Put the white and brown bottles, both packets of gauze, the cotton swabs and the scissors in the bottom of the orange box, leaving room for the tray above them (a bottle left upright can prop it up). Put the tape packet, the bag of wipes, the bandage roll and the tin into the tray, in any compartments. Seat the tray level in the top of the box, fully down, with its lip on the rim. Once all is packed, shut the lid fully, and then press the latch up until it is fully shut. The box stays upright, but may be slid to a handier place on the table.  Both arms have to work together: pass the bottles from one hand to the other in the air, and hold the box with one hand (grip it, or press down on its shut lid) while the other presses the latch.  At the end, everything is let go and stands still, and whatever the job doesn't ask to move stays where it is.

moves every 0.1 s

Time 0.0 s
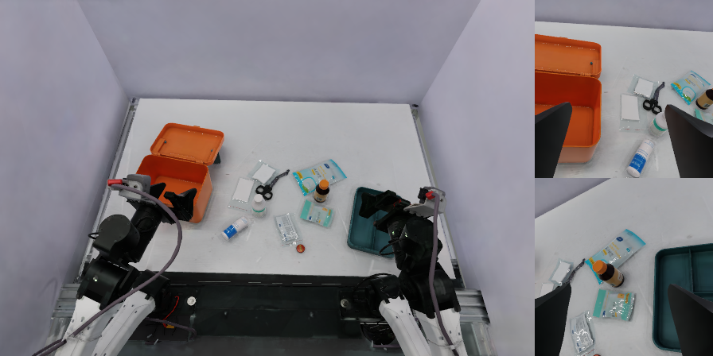C559 R568683350506521598590542485086 L440672353529503596593477472086

R486505504494498496474 L497505506493498502489
R472510508489497492474 L495510512486496503489
R473509508489497492481 L494509512486496503492
R477503508489501491500 L494508513485495503500
R486496510492506491500 L495508511485495502500
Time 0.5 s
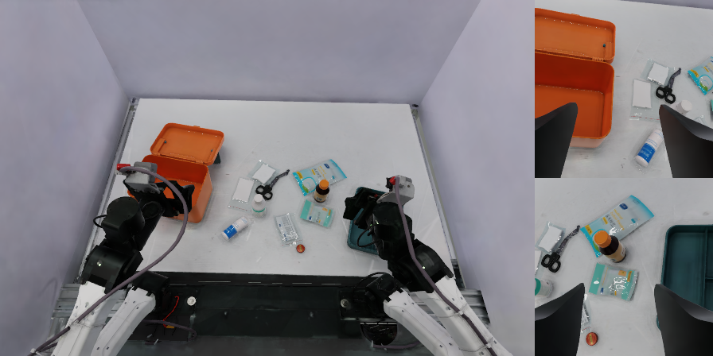C559 R557691353499538592595529489061 L439677358523521595596478481075

R488489507495505494500 L496502508488496501500
R478495509493501493500 L493504512486494502500
R478500509490501492500 L490507513485492503500
R481495507493500495500 L491503510488493502500
R475494508492498494500 L490505512487491503500
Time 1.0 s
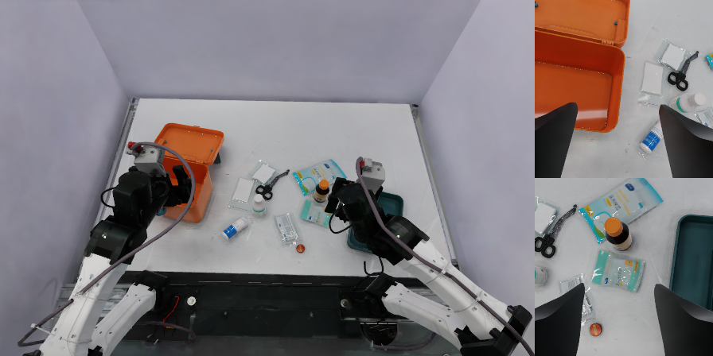C559 R546694357502553585598515489061 L438682363517541590598480490075

R473500508490497493500 L488507512486490504500
R476494505493496495500 L489502510489490503500
R471497507492495495500 L488503512488489504500
R469500505489493495500 L486507512486488505500
R472496505492493497500 L487501509490489504500
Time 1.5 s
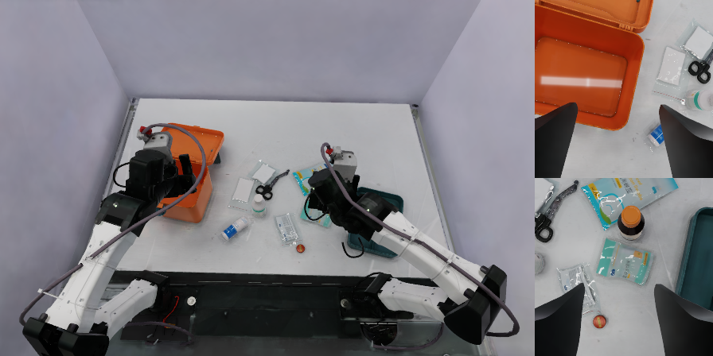C559 R536697361503565576600504494061 L436687369506559580599486502075

R467500506489491496500 L487501511489488505500
R466503504488490495500 L485504511487487506500
R470497504490491496500 L487501510490489506500
R466501504489488495500 L486505511489488507500
R467503502487487494500 L484507509488486508500
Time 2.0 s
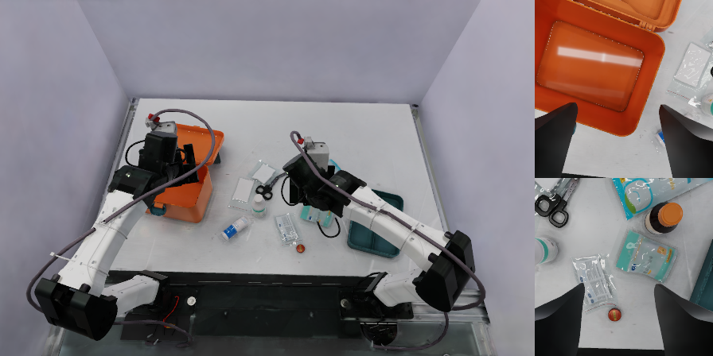C559 R524702364500576565600498502061 L434691374494572569599495514075

R471498502490488495500 L486502509490488506500
R467502503488486495500 L489499505494491505500
R467504501487485494500 L490496498498494503500
R471499501489487496500 L491491496501495502500
R468502502488485496500 L493489499503496501500
